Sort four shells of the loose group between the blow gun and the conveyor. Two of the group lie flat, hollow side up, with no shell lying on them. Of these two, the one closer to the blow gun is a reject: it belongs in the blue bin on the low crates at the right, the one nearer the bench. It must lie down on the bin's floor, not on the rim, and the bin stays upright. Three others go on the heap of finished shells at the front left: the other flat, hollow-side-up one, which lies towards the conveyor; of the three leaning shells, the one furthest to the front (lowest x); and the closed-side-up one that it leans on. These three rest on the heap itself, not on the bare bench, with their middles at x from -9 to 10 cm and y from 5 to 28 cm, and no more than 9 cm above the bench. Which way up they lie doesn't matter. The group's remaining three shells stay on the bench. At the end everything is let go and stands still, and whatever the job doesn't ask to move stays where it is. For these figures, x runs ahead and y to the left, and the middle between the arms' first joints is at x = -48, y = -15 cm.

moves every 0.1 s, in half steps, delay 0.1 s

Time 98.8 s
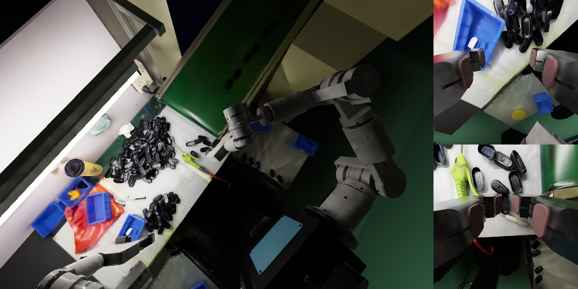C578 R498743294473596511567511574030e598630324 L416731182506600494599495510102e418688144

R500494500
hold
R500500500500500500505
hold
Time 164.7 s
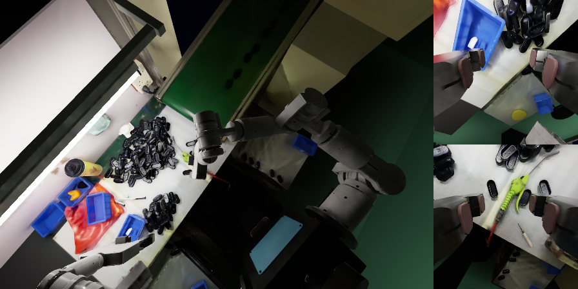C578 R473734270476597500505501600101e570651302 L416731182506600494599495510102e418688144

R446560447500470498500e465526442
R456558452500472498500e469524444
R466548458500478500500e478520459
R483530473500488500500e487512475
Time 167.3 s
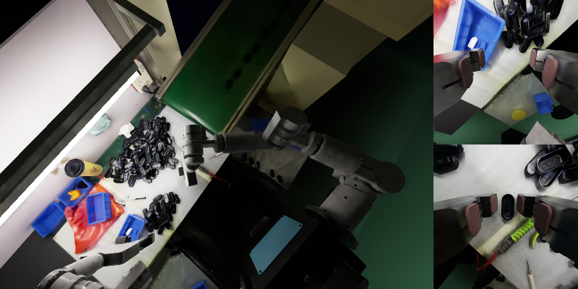C578 R462753261477597495482501598048e564660292 L416731182506600494599495510102e418688144

R500504500
R502506500
R502506500
R500506500
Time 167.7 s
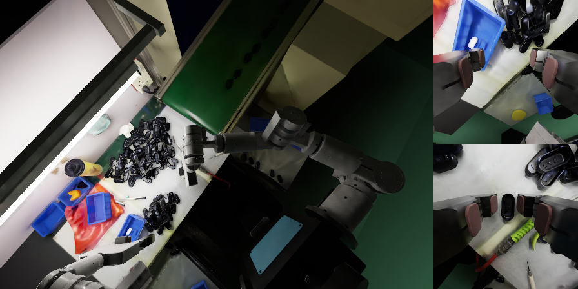C578 R462754261477597495481501598047e564660292 L416731182506600494599495510102e418688144

R500504500
hold
hold
hold
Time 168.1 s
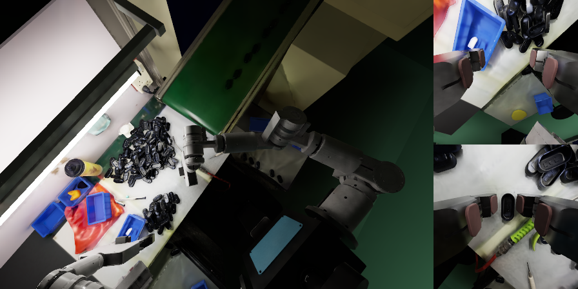C578 R462754261477597495481501598049e564661292 L416731182506600494599495510102e418688144

hold
hold
R500502500500500500478
R500502500500500500478
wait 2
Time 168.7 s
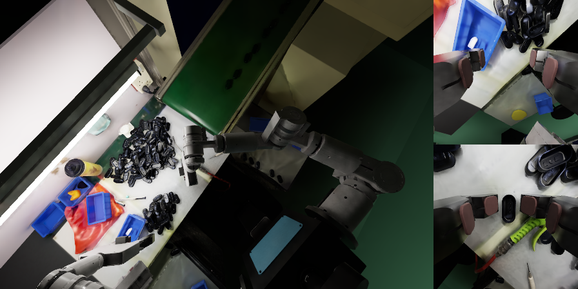C578 R462755261477597495482500598022e564661292 L416731182506600494599495510102e418688144

R500500500500500500506
hold
hold
hold
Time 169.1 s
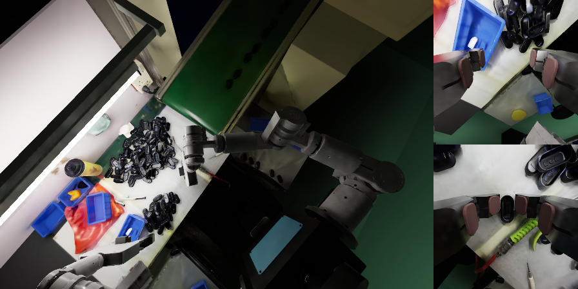C578 R462755261477597495482500598028e564661292 L416731182506600494599495510102e418688144

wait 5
R500488500
R500476500
R500472500
R498470500
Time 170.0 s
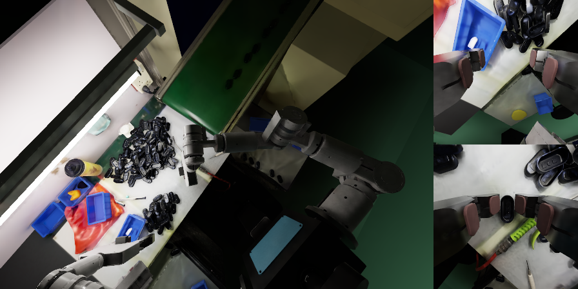C578 R462752261477597495482501598028e564659292 L416731182506600494599495510102e418688144

R498470500
R500470500
R500472500
R498472500
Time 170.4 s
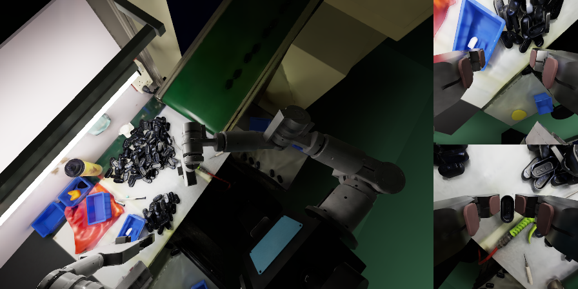C578 R462746261477597495482501598028e564656291 L416731182506600494599495510102e418688144

R500484500
R500494500
hold
hold
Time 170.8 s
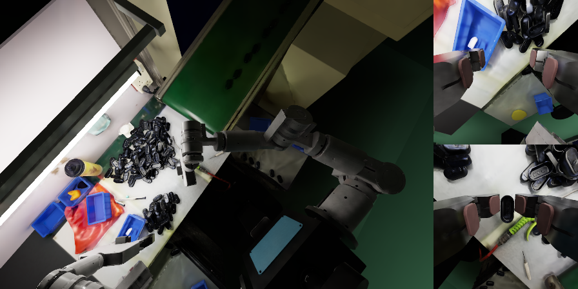C578 R462743261477597495482501598028e564654291 L416731182506600494599495510102e418688144

hold
R466476452495486514500e502502506
R415422360486460537500e507506516
R419408342484456541500e507508518
R468452420491478520500e505504512
R497492488
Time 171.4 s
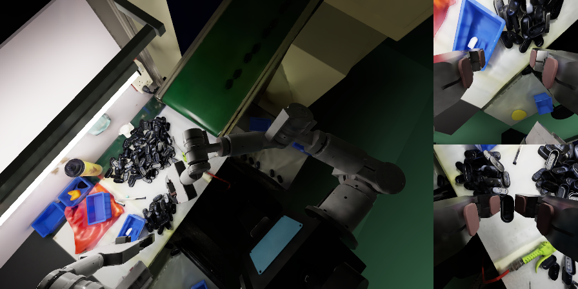C578 R449729236459589479458502591028e565655293 L416731182506600494599495510102e418688144

hold
hold
hold
R489506481498496504500e498510498
R463520436493480514500e494534494
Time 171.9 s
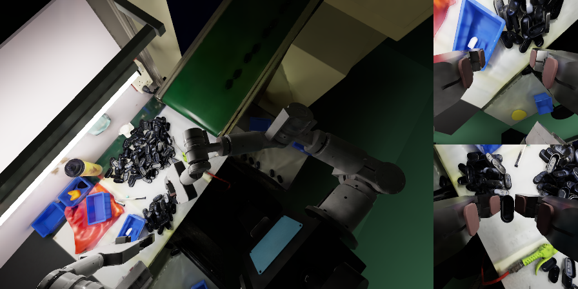C578 R448729237459589479458502591028e565656293 L416731182506600494599495510102e418688144

R439534387489466523500e491560486
R431538361484462531500e491578478
R433530361484466535500e493582478
R445520385488474531500e497572476
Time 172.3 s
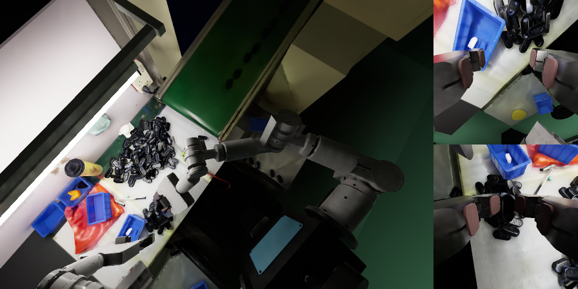C578 R433735210448574458435497576028e563668290 L416731182506600494599495510102e418688144

R467510428493484520500e497546480
R489506471496496506500e498518490
R500502494
hold
